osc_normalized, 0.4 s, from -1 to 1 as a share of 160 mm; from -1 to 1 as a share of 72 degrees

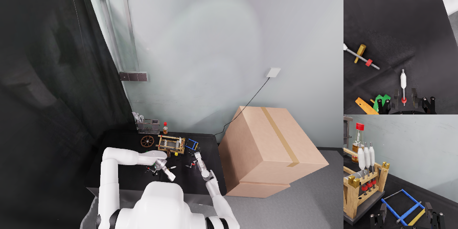R 587 -223 86, 94 31 -12, 33 -90 30, 71. L 365 98 70, 8 16 -98, -88 48 1, 25. Camera -54 -29 1213, 69 3 -73, 7 -100 3

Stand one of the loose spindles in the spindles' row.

[0.000, 0.000, 0.000, 0.000, 0.000, 0.000, -1.00, 0.021, 0.032, -0.217, -0.007, -0.004, 0.007, 0.29]
